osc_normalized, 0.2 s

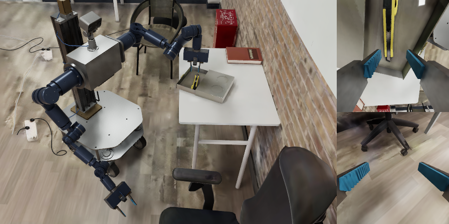R 636 -427 -452, 73 -2 -69, -4 -100 -1, 91. L 568 410 86, 0 0 -100, -91 -41 0, 47. Base. Camera 1383 -1076 1351, -41 58 -70, 82 57 0

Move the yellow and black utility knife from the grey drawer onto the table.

[0.000, 0.000, 0.000, 0.000, 0.000, 0.000, -0.99, 0.000, 0.000, 0.000, 0.000, 0.000, 0.000, 0.02, 0.052, -0.013, -0.029]
